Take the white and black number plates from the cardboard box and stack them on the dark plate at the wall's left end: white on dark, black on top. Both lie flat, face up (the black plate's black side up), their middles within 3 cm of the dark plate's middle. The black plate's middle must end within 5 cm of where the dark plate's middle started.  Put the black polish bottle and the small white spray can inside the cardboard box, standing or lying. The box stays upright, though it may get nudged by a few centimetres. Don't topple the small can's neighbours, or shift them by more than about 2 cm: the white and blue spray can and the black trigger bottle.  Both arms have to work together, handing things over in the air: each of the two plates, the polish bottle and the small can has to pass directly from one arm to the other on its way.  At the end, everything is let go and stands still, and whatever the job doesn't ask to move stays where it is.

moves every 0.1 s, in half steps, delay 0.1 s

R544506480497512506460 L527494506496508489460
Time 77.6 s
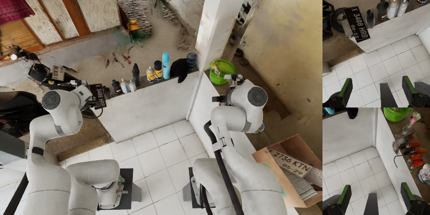C561 R583700377501586551600498503091e568661225 L399706372498588547600501502091e421659224

R587514461496522512460 L555490513492516476460
R626520443493532517460 L582484519489524468463
R649522430493536517460 L595476525486530461474
R649522424494536515469 L599474528484532459485
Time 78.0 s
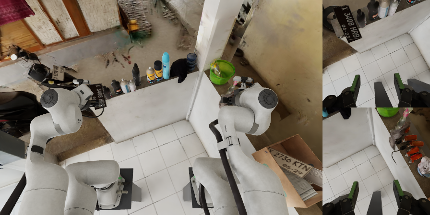C561 R597703372500587549599506489057e564662225 L408706373512589544599489495055e416657226

R648522422494536515479 L597472527484532459495
R642522417494534515490 L597472527482532461500
R641520413494532515500 L597470525482532461500
R638522408493532517500 L598470521480532462500
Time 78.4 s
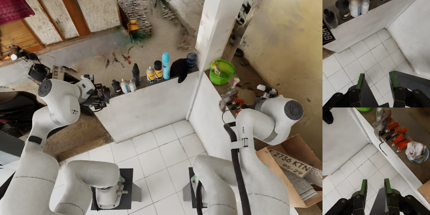C561 R618707361501587549594516470036e558662225 L423703376535587534593469482050e406651233

R638524406493532517500 L598470519480534462500
R635528402493532517500 L599470517477534464500
R631530397494530515500 L599468517477532464500
R628532392496530516500 L601468516475532466500
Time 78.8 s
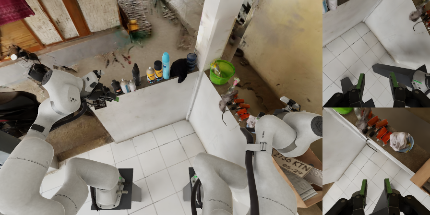C561 R637711347501587549585525454036e555661227 L437700377555581519583450473050e399645244

R625534388496530516500 L601468514475532466500
R619536383497530518500 L599468511475532468500
R616538378498530516500 L599468511475532468500
R611540374500530516500 L600468507475532468500
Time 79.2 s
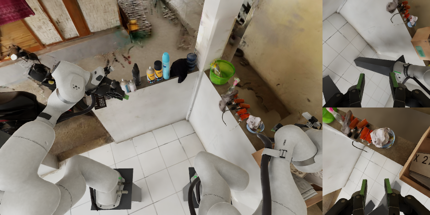C561 R654717332501586551573534441036e554659229 L453698377569572500569434470050e396640258

R607540371500528516500 L600468506472532469500
R600542366502528514500 L599470503472532471500
R596544363502528514500 L599470503470532471500
R590544362502528514500 L599470503470532473500
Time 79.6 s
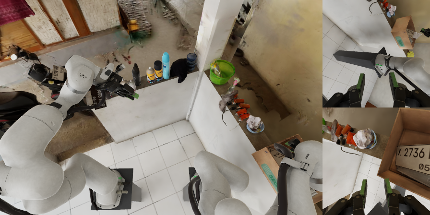C561 R668724313502584554559542431036e556657231 L468694375578559480553420472050e398636272

R588544362504528515500 L599470501470532473500
R588542364504528515500 L599470501471530475500
R589542368506528515500 L601472502471530475500
R566526411504518511500 L570478507481522481500
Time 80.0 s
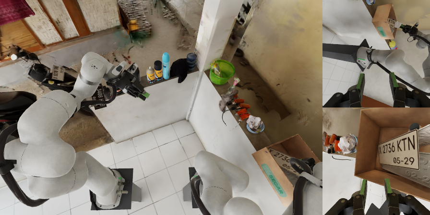C561 R680731292506583556543549424036e560656231 L483691373581543460538410479050e405634285

R544510452501508506500 L539484510490516488500
R523498485 L512488512497508493500
R510494500 L501482508501504496500
R506494499 L497480506
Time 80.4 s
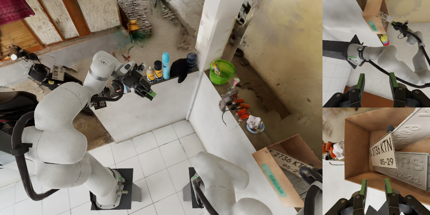C561 R684733287506582557538551423036e563655231 L488692374580539454534408482050e410634293

R506494499 L500480502
R507494497 L500482500
R506492499 L500484498
R506492499 L500484498
R504492499 L500484498
R504494499 L500484498
R504494499 L500484498
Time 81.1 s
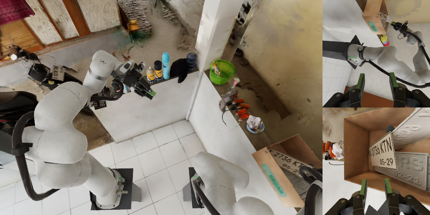C561 R684733287506582556538550422036e564655232 L488691374580538454534408482050e410634293

R504494499 L502486500
R504494499 L502492500
R504494499 L502496500
R504494499
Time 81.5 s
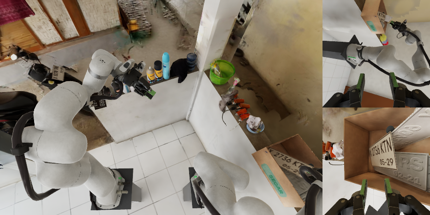C561 R685733287506582557538551423036e564655232 L488689374580538454533407481050e410634293

R503496496
hold
hold
hold
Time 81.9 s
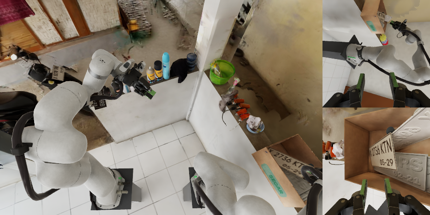C561 R685733286506583556538550422036e565654233 L488689374580538453532407481050e410634293

hold
hold
hold
hold
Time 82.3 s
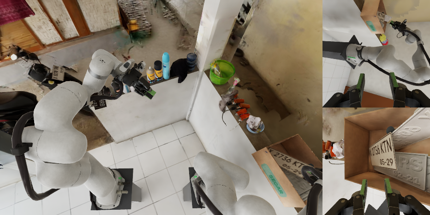C561 R685733286505582556539550423036e565654232 L488689374580537453532407481050e410634293

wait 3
R507516491510498502500
R515530482519494505500
R520544473527492508500
R525548471531490509500
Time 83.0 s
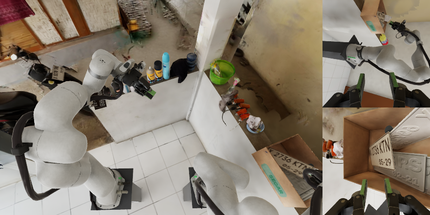C561 R686737283502579561539555426036e568656230 L488689374580538453532407481050e410634293

R526544474535490508500
R528542478537490508500
R526542488538490506500
R525544498536490506500
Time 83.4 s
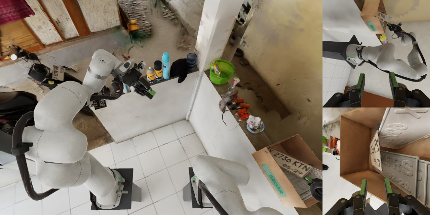C561 R689745278495570571539567437036e577664224 L488689374580538453532407481050e410634293

R515540523528492504500
R508534540518496503500
R504520541512498500500
R502518539506500499500
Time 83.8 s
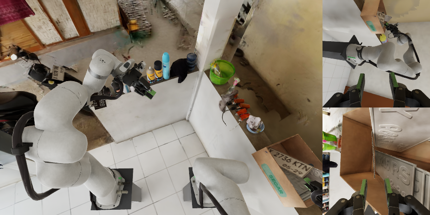C561 R691751281491562578540574446036e582671220 L488689374580538453532407481050e410634293

R501520535
R501524535
R502522529
R502520529
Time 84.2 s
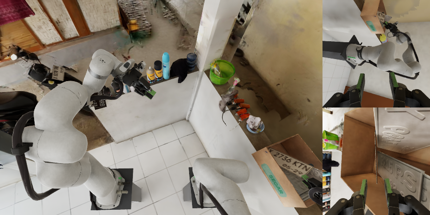C561 R690753284490561578540575447036e584672219 L488689374580538453532407481050e410634293

R502520527
R502520527
R502522527
R502522529
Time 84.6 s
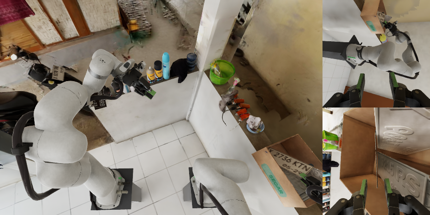C561 R690754286490561578540575447036e584673219 L488689374580538453532407481050e410634293

R502520527
R503516523
R503514517
R504512513
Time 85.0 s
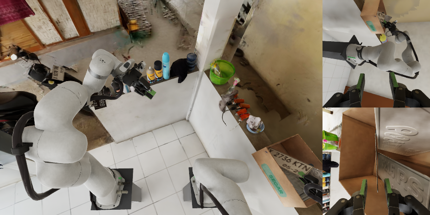C561 R690755288490561579540575447036e585673219 L488689374580538453532407481050e410634293

R504510513
R504510513
R504510513
R504510513
R504510513
R500508510
R499506506
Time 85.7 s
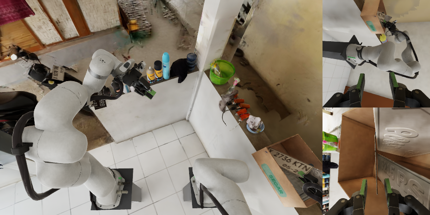C561 R690757289491561579540574447036e585674219 L488689374580538453532407481050e410634293

hold
hold
hold
hold
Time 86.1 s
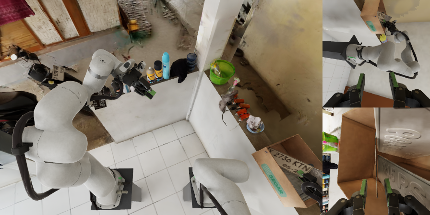C561 R691757290492561579540575447036e585675218 L488689374580538453532407481050e410634293

hold
hold
R498496500
R498496502
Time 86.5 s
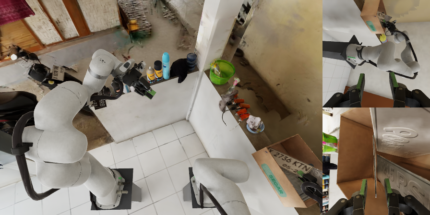C561 R690757289492561579539575446036e585675218 L488689374580538453532407481050e410634293

R500496502
R500496502
hold
hold
R500498502500500500464
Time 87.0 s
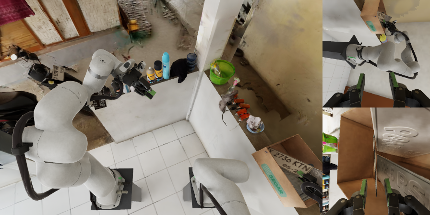C561 R690757289492561579539575446036e584675218 L488689374580538453532407481050e410634293

R500498502500500500464
R500498502500500500467
R500498500500500500478
R500498500500500500488
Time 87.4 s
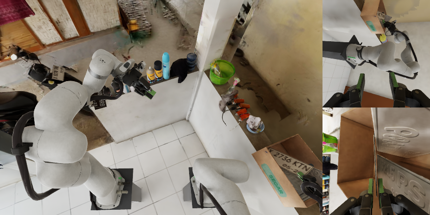C561 R690757289492561579539575446004e584675218 L488689374580538453532407481050e410634293

hold
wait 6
R502470484
R505442466
R507414453
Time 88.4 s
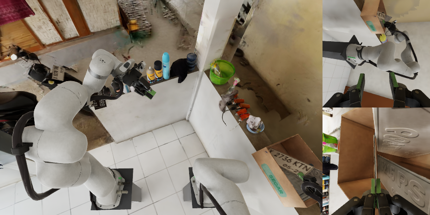C561 R691753288494561579540574446004e582674218 L488689374580538453532407481050e410634293

R507398442502498502497
R507384442509496507497
R506376448514496512497
R506366459524494518497
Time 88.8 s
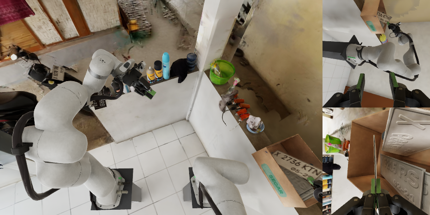C561 R692740280493560580539575447004e580673218 L488689374580538453532407481050e410634293

R507356467531494521497
R508348475537492524497
R511344483542490527497
R497350518540482527497
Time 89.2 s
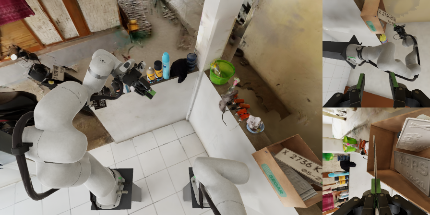C561 R691720274487548587530585458004e581674218 L488689374580538453532407481050e410634293

R484358548540474527497
R463390591531464523497
R449420620524458518497
R438446636516454515497
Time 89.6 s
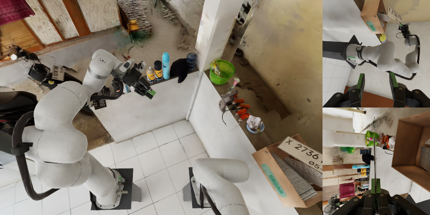C561 R687705283471533590525593474004e588677218 L488689374580538453532407481050e410634293

R431458643514454512497
R425466646512454512497
R421468644512454512497
R418470639510454512497
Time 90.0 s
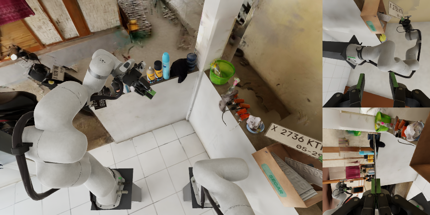C561 R676701307449528581525595483004e597677221 L488689374580538453532407481050e410634293

R414470636510454512497
R409470632510454512497
R403472629510454514497
R398472624508454515497
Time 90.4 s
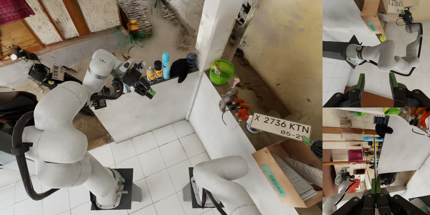C561 R665700325434526570526596489004e605677225 L488689374580538453532407481050e410634293

R394474619508454515497
R389474614508456515497
R386474610506456515497
R382476605506456515497
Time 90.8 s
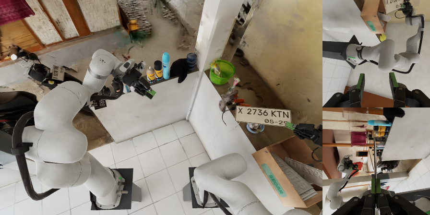C561 R649699343419522554523597495004e614677231 L488689374580538453532407481050e410634293

R380478605503456517497
R379478603503458517497
R379480603503458517497
R377480600503458517497
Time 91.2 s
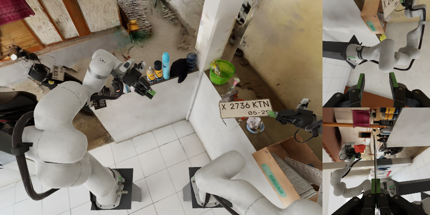C561 R631698358408519534520598500004e623678240 L488689374580538453532407481050e410634293

R375480598501458516497
R372482593500458516497
R371484589499458518497
R368488583497458518497
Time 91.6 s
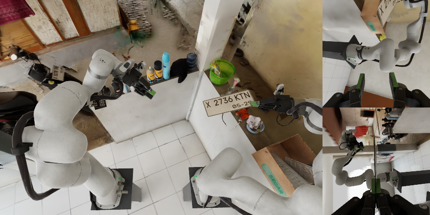C561 R612697371402516513516599503004e632678253 L488689374580538453532407481050e410634293

R366490578497458518497
R363492572495458517497
R360492567493458517497
R361494563493458517497
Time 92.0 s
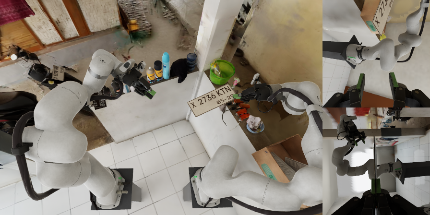C561 R587698382401512488511599504004e640680273 L488689374580538453532407481050e410634293

R361494561493458517497
R363492562491458517497
R363490564491456517497
R365490564489456517497
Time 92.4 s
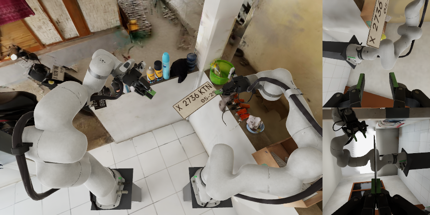C561 R567700388405508469507600504004e642682292 L488689374580538453532407481050e410634293

R364490566489456517497
R409488551492468515497
R454486533492480513497
R497484518495492509497
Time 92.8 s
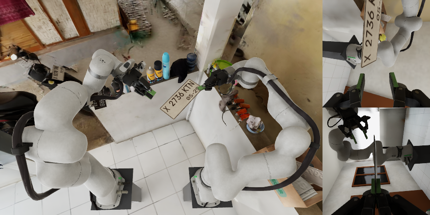C561 R548701395412504452503600502004e640686311 L488689374580538453532407481050e410634293

R521484507495498507497
R524484504497498508497
R516486500497496506497
R508486499497494506497
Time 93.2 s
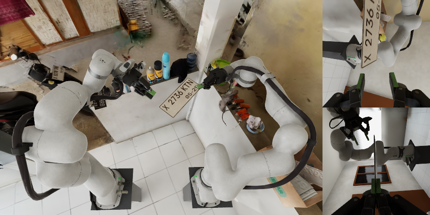C561 R550700396412503453502600502004e640687314 L488689374580538453532407481050e410634293

R504486499497494506497
R502486500497494506497
R502488500497494506497
R502488500497494506497
R502486500497494506497
R502488500497494506497
R502488500497494506497
R502488500497494506497
R502488500497494506497
R502488500497494506497
R502488502497496506497
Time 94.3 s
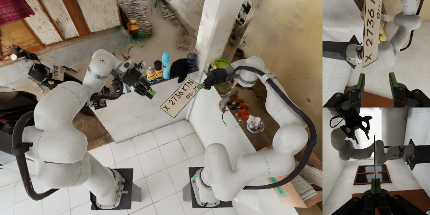C561 R550700396412502452501600501004e640687314 L488689374580538453532407481050e410634293

R501490506497498504497
R499494506
R499496504
hold
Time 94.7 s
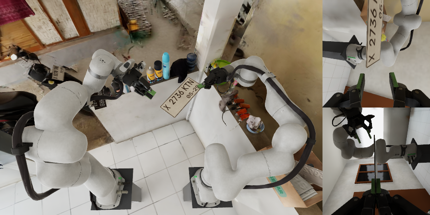C561 R550699396413500452500600501004e640687315 L488689374580538453532407481050e410634294

hold
L509518495492502485500
L518536491486502472500
L524554488480502458500
L526568488479500454500
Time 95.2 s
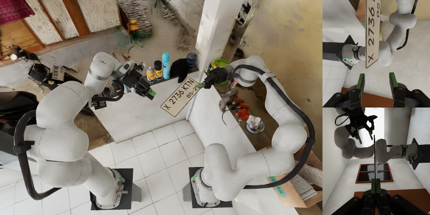C561 R550698396413499451499600500004e640687315 L490693372584523450519403487050e413635298

L533562485480500458500
L535550485483500465500
L535534485486500472500
L524518490493500481500
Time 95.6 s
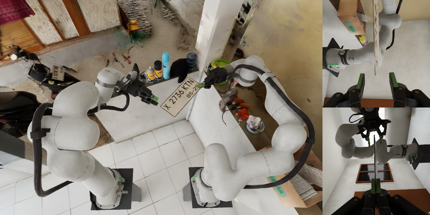C561 R550698396413499451499600500004e639687315 L494700370586505449503400496050e418636304

L524508490496500487500
L524502488497500491500
L527498484499500494500
L527500482
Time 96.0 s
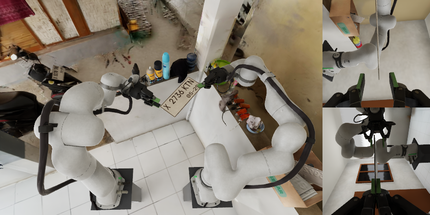C561 R550698396413500451500600500004e639687315 L496701370586499449498400498050e421637307

L527502482499500496500
L527502484
L527502484499498496500
L522504487
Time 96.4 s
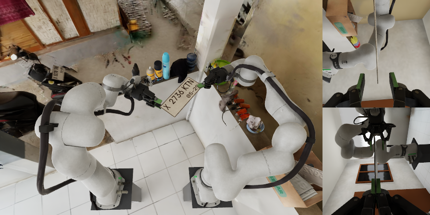C561 R550698396413500451500600500004e639687315 L499701368586497448496400499050e421637307

L516504490
L513504494
L511504496
L511504496
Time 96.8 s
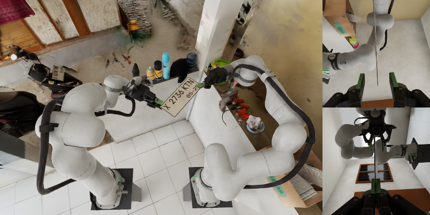C561 R550698396413500451500600500004e639687315 L499701367586496449495400499050e421637307

L511504496
L511504496
L511504496
L509502497
L504500499
hold
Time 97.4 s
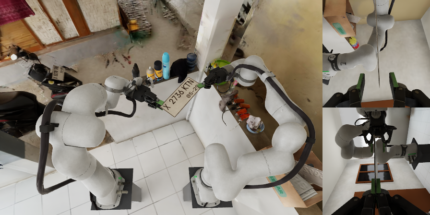C561 R550698396413500451500600500004e639687315 L501702367586496449495400499050e422637307

hold
hold
L498496500
L498496498
